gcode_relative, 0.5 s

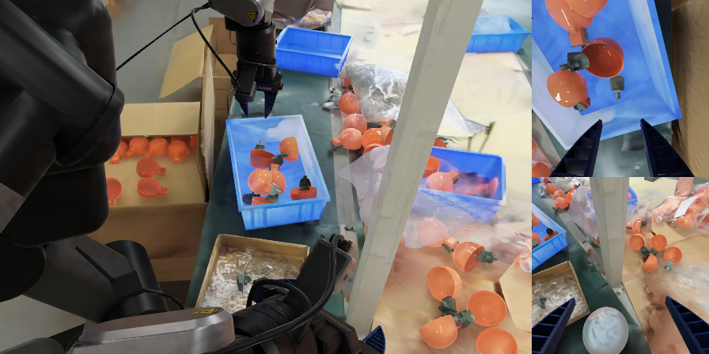R 241 -405 259, 74 33 -59, 41 -91 0, 102. L 435 215 131, 0 0 -100, -78 63 0, 43. Camera 14 -645 774, 34 66 -67, 89 -46 0

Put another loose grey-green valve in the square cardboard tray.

T2 G91 G1 X2.9 Y-1.7 Z-6.0 A0.0 B0.0 C0.0 S42.6
